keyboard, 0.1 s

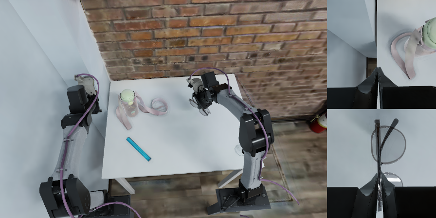R 183 921 562, -31 88 36, 77 1 64, 4. L -317 767 489, -6 56 83, 100 0 8, 0. Camera 1001, -1 86 51, 100 1 0

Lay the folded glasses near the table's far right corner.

R> d21 f1 w16 e5 x4
